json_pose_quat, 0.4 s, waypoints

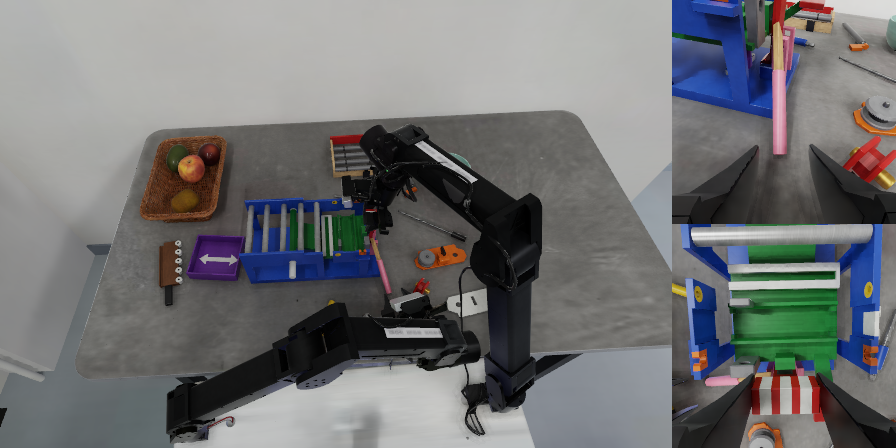R 368 -82 143, 2 24 -97, 100 -5 1, 48. L 223 -131 36, 89 19 -41, 23 -97 5, 37. Camera -134 23 865, 57 -4 -82, -8 -100 -1
{"right": {"position": [0.368, -0.082, 0.143], "rotation": [0.082, -0.719, -0.684, -0.092], "gripper": 0.048}, "left": {"position": [0.223, -0.131, 0.036], "rotation": [0.040, -0.833, -0.113, -0.540], "gripper": 0.037}}

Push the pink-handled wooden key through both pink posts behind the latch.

{"right": {"position": [0.367, -0.083, 0.143], "rotation": [0.083, -0.719, -0.684, -0.088], "gripper": 0.003}, "left": {"position": [0.236, -0.124, 0.028], "rotation": [0.058, -0.828, -0.113, -0.546]}}
